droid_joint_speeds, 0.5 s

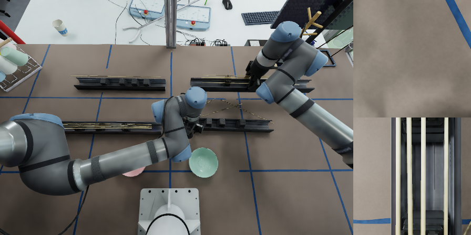R joints 59 -62 86 -87 126 131, 615 -397 126, 0 0 -100, -100 1 0, 58. L joints -24 -155 -62 -94 -109 -226, 409 -89 23, -6 4 -100, 43 90 1, 88. Camera 164 -16 808, 37 -2 -93, -1 -100 2

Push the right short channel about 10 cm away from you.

[0.00, 0.00, 0.00, 0.00, 0.00, 0.00, 0.79, -0.03, -0.02, 0.03, -0.03, -0.01, -0.23, 0.00]
